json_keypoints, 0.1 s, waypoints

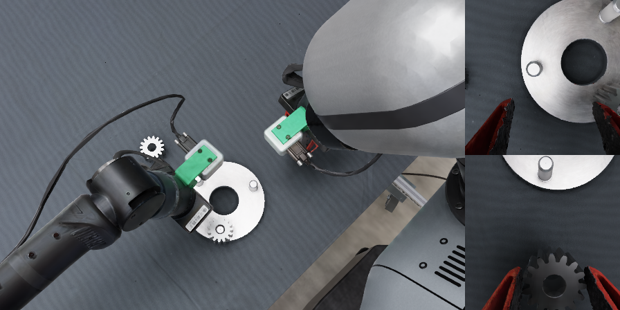R 237 -68 72, 3 34 -94, 100 -10 0, 42. L 293 119 60, -1 -31 -95, -100 -4 2, 62. Camera 122 193 805, 22 -22 -95, -70 -71 0
{"right": {"points": [232.6, -108.3, 185.0, 205.7, -64.9, 72.1, 267.6, -71.1, 72.1]}, "left": {"points": [294.1, 156.9, 173.9, 252.4, 117.5, 60.9, 334.2, 121.1, 59.1]}}

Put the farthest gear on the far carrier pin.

{"right": {"points": [231.8, -108.2, 185.2, 211.9, -65.5, 72.2, 259.7, -70.6, 72.1]}, "left": {"points": [404.0, 158.6, 167.0, 365.3, 115.4, 54.3, 447.3, 120.4, 54.1]}}
